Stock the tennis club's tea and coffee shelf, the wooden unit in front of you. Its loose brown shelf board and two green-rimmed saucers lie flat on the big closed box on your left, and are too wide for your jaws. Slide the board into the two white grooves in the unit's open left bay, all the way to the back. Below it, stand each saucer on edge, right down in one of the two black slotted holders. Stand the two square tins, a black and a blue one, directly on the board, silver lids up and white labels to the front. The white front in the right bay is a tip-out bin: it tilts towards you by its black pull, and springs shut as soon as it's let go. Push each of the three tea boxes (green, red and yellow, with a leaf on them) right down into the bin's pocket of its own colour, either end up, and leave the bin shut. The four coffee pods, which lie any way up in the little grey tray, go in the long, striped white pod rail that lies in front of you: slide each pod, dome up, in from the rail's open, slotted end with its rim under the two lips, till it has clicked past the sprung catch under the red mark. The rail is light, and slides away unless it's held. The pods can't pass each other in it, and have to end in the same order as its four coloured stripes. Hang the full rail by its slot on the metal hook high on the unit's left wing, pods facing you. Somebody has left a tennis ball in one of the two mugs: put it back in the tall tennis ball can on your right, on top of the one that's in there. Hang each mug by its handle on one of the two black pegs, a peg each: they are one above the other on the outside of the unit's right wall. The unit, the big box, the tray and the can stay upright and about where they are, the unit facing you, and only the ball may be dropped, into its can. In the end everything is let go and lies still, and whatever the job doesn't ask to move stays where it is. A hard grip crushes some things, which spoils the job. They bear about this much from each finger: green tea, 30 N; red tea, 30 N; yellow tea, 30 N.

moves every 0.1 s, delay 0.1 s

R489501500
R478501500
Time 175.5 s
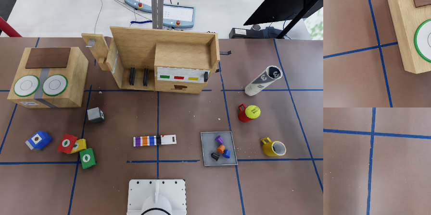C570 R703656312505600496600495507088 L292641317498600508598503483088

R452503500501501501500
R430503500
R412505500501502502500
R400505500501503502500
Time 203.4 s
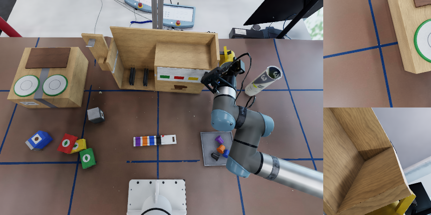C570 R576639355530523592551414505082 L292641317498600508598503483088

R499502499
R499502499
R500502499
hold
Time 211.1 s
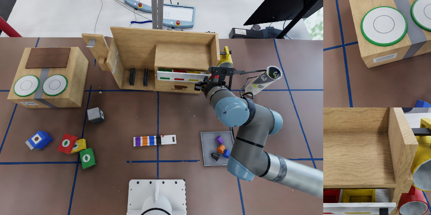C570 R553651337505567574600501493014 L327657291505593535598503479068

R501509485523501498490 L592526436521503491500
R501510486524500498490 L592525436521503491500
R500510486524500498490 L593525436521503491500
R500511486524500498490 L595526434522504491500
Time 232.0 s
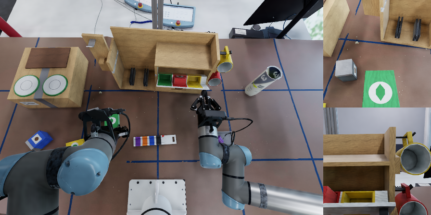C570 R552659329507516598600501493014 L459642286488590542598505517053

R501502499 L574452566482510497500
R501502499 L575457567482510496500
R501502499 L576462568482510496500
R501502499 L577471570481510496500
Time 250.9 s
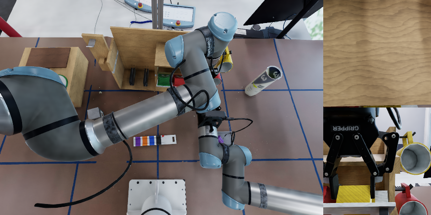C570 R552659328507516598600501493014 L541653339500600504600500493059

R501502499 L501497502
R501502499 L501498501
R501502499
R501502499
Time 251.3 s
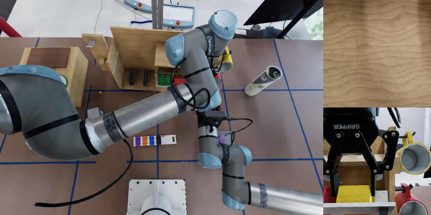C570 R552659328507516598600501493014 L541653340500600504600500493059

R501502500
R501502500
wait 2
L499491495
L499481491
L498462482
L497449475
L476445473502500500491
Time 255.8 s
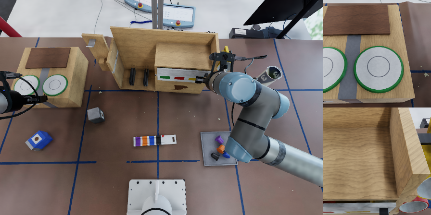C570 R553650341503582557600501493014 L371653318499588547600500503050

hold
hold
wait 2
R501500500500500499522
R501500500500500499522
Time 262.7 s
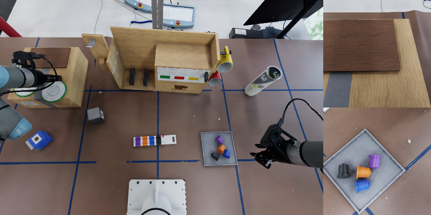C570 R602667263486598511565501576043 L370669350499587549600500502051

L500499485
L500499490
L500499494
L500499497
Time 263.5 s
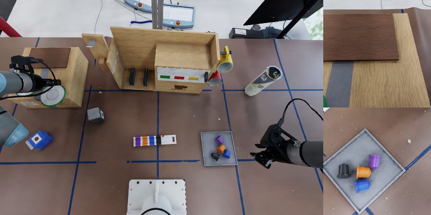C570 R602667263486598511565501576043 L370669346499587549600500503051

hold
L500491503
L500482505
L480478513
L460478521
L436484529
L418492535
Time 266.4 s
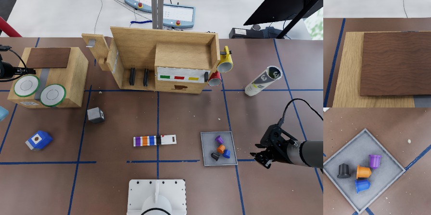C570 R602667263486598511565501576043 L335669360499587549600500503051

L501499475
L501499473
L501499471
L501500471
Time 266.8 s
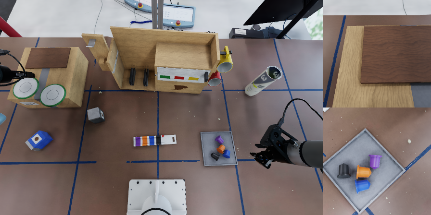C570 R602667263486598511565501576043 L335669354499587550600500502051

L501500471
L501499475
L500499478
L500499484
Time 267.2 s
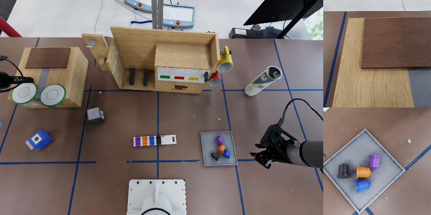C570 R602667263486598511565501576043 L335669348499587549600500502051

L500499490
L500499494
L500500497
hold
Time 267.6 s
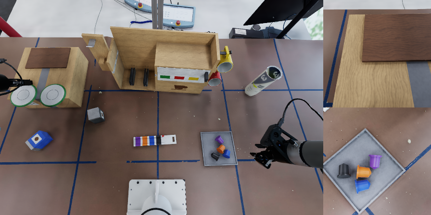C570 R602667263486598511565501576043 L335669345499587549600500502051

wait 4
L500491502
L500482504
L501466496503504509480
L502453487506507519480
L504448475510512530480
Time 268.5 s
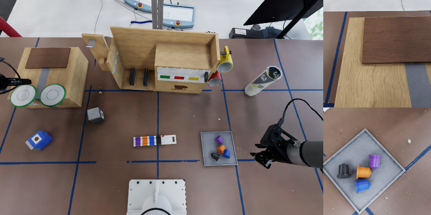C570 R602667263486598511565501576043 L336665345498587550600502501051

L506448465512515539490
L508455459514518545486
L509462456515519548500
L510472455515520549500
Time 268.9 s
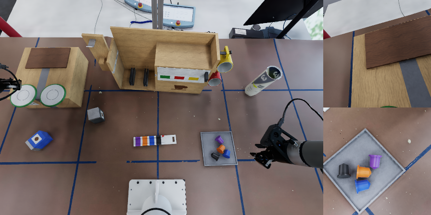C570 R602667263486598511565501576043 L337654338480578559595531492031

L510480455515521550500
L511490455515521550500
L512499455516521551500
L513510454516522551500
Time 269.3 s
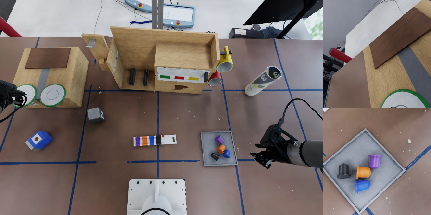C570 R602667263486598511565501576043 L339649327462557572572568484031

L514519454516522551500
L515529456515522548500
L515538457514521546500
L514537465511518538500
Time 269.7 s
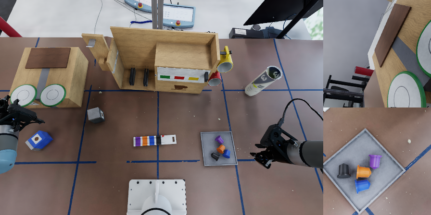C570 R602667263486598511565501576043 L341654316456530585535593486031

L513533473509515530500
L510523482506511519500
L507515489503507511500
L504508494502504506500
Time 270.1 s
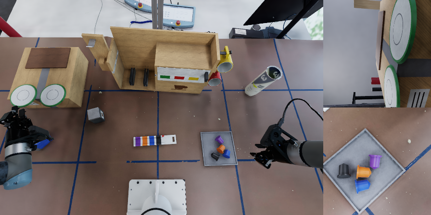C570 R602667263486598511565501576043 L343661309462511592507599491031

L502504497501502503500
L501502499
hold
hold
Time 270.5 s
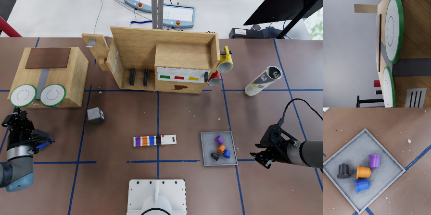C570 R602667263486598511565501576043 L344663308464509593503600492031

hold
hold
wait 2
L498509504
L496519508
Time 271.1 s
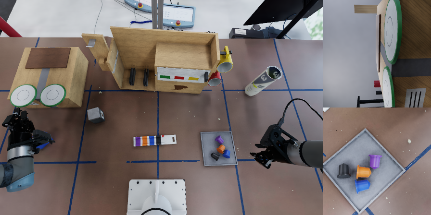C570 R602667263486598511565501576043 L344663308464508593503600492031

L492521517
L490521524
L487515531
L486509536
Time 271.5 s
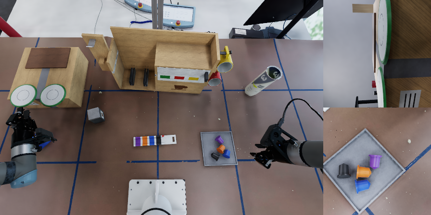C570 R602667263486598511565501576043 L342668312464509593503600492031

L486504534
L487501531
L491499523
L494499515
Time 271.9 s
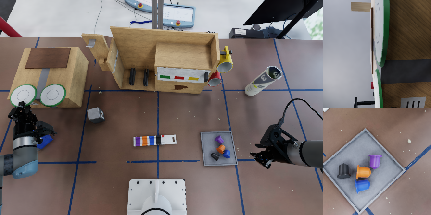C570 R602667263486598511565501576043 L339669320464509593503600492031

L496496508500500500486
L498492505500500500486
L498493502500500500470
L499494501500499500470
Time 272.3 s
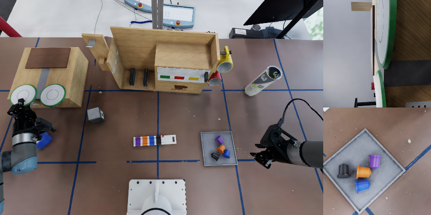C570 R602667263486598511565501576043 L339669322464508593503600492025

L499495500500499500475
L499497500500499500484
L499498500500500500490
L498498500
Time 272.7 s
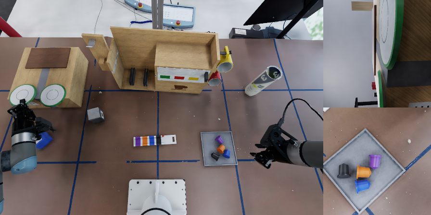C570 R602667263486598511565501576043 L339668322463509593503600492005

L498499500
hold
hold
hold
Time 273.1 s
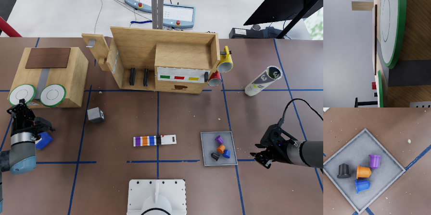C570 R602667263486598511565501576043 L338667322464509593503600492005

hold
hold
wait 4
L502492492
L504484485500500499496
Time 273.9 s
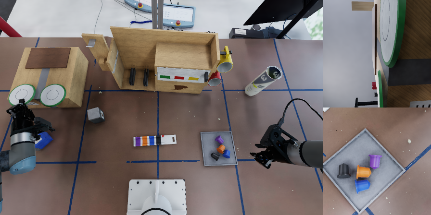C570 R602667263486598511565501576043 L338667322464508593503600492005

L526472484499499492496
L548463486498498485496
L571460493496496478496
L587460498495496473496
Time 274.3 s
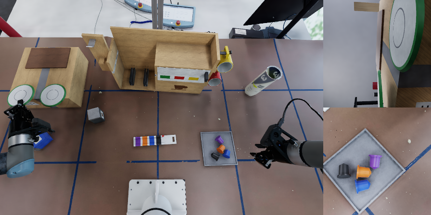C570 R602667263486598511565501576043 L345661319463512592510599491005

L597464503495495470496
L603466506495495468496
L607471507495495466496
L609474508495495466496
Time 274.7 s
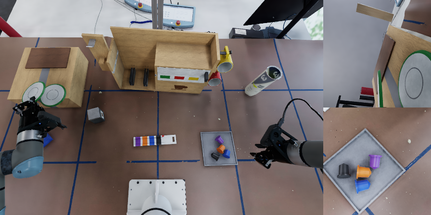C570 R602667263486598511565501576043 L368653319464525590535593488005

L610479508495495465496
L611483508495495465496
L612488508495495465496
L613491508495495465496
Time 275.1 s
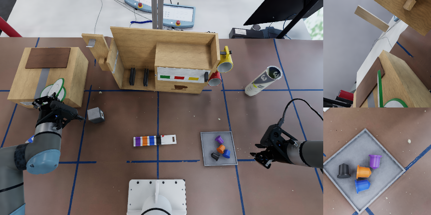C570 R602667263486598511565501576043 L395648321469538587560579487005

L613494508495495465496
L613495508495495465496
L613501508495495466496
L613504508495495466496
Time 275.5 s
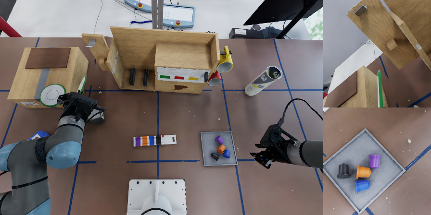C570 R602667263486598511565501576043 L422647323479549584581557487005

L612512508494495466496
L611517508494495466496
L610525508495495466496
L608531508495495467496
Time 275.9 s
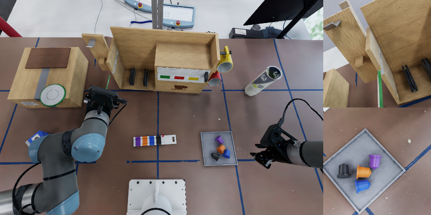C570 R602667263486598511565501576043 L448651325490557581594532489005

L599533516495495470496
L590534522496496473496
L569529536497497480496
L549523550498498486496
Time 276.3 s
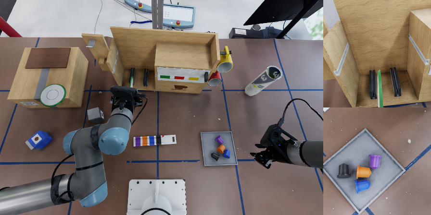C570 R602667263486598511565501576043 L471659329501561579599508492005

L531518560499499492496
L520514567499499495496
L513512569
L509510569
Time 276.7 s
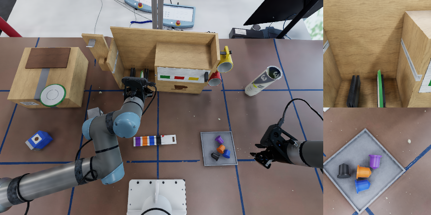C570 R602667263486598511565501576043 L478663344504562578600501493005

L506508559
L505506548
L503503532
L502502520
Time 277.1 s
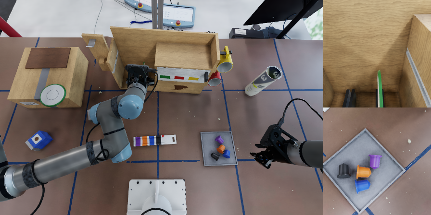C570 R602667263486598511565501576043 L480666357505562578600501494005

L502500510
L502500505
L502499502
L502499501
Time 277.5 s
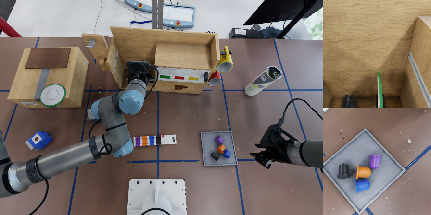C570 R602667263486598511565501576043 L480666360505562578600501494005

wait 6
L500502503500501500496
L501505506
L501509507
L501512506
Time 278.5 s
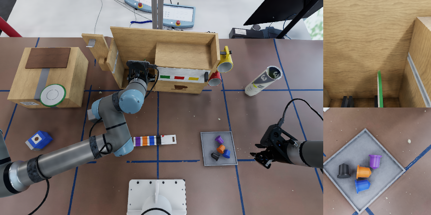C570 R602667263486598511565501576043 L480666361505562578600500493005

L500514504
L500515502
L500519501
L500522500
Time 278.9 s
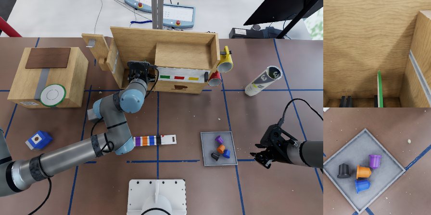C570 R602667263486598511565501576043 L480670362506562578600500493005

L501523499
L501523498
L501517498500501500514
L501511498500501500513
